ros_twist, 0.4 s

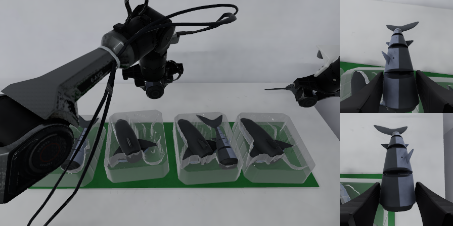R 458 -364 130, 41 -1 -91, -2 -100 0, 46. L 473 65 162, 45 5 -89, 15 -99 2, 43. Camera 7 26 507, 72 -1 -70, -1 -100 0

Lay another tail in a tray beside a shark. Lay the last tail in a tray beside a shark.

right_twist: {linear: {x: -0.236, y: 0.116, z: 0.010}, angular: {x: -0.01, y: -0.47, z: -0.13}}
right_gripper: {position: 0.030}
left_twist: {linear: {x: -0.198, y: 0.019, z: -0.036}, angular: {x: 0.10, y: -0.48, z: 0.02}}
left_gripper: {position: 0.030}
